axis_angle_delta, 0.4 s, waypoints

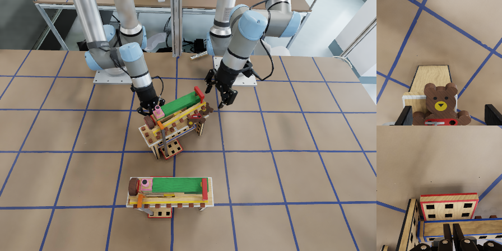R 438 -86 114, 40 24 -88, -51 86 0, 7. L 420 160 238, 13 -21 -97, 85 52 0, 86. Camera 869 24 809, -50 5 -87, 2 100 4

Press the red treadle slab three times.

right position: -0.5 -1.5 3.1; gripper: 7.6
left position: -0.1 3.2 2.1; gripper: 8.8
